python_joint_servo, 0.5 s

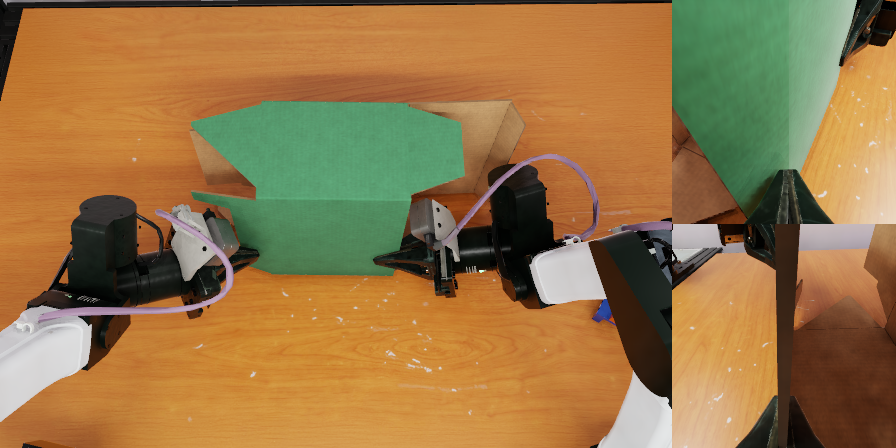R joints 17 111 38 35 -69 -34, 285 -51 62, -1 97 -22, 100 0 -5, 3. L joints -12 80 25 16 47 29, 277 117 88, 36 -83 -44, -91 -41 2, 0. Camera -7 -6 850, 40 2 -92, 0 -100 -2
right.servo_j([0.294, 1.939, 0.656, 0.605, -1.202, -0.586])
right.gripper.move(0.003)
left.servo_j([-0.211, 1.392, 0.438, 0.273, 0.824, 0.512])
left.gripper.move(0.000)

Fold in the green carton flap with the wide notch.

right.servo_j([0.294, 1.933, 0.651, 0.638, -1.192, -0.584])
right.gripper.move(0.000)
left.servo_j([-0.205, 1.398, 0.429, 0.276, 0.808, 0.516])
